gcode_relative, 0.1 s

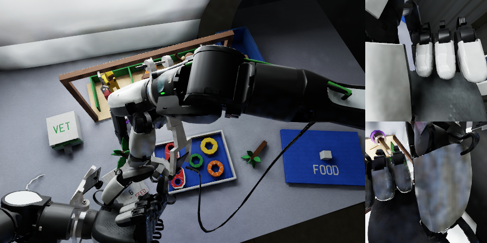R 351 94 188, -59 52 -62, -80 -30 51, 14, tips 24 92 78, 27 55 84, 23 74 8, 41 72 -2, 58 70 -13. L 312 56 186, 69 -73 -2, -71 -66 -24, 13, tips 35 -91 67, 36 -55 75, 15 -76 6, 30 -74 -6, 46 -72 -18. Camera 225 27 636, 36 -7 -93, -20 -98 0

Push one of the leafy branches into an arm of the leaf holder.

T1 G91 G1 X-0.5 Y-1.2 Z-1.5 A0.2 B-0.1 C0.1 S0.0
T1 M100 (thumb) 0.0 -1.0 -0.3
T2 G91 G1 X-0.4 Y-0.2 Z-0.2 A0.0 B0.0 C0.0 S0.0
